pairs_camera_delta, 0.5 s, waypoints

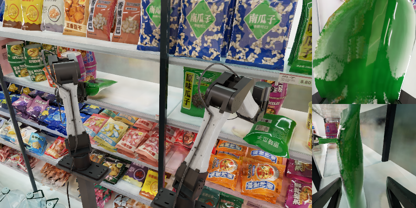R 292 -47 1087, -65 -36 67, 76 -30 58, 63. L -357 -78 1285, 30 -23 93, 3 -97 -25, 45. Camera 605, 0 -88 -47

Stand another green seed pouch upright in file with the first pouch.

R: position x=-4 y=+1 z=-5 rotation rx=-0.2 ry=+0.9 rz=+1.1 grip=+28 | L: position x=+10 y=+5 z=-8 rotation rx=-1.0 ry=+1.7 rz=+1.4 grip=-44
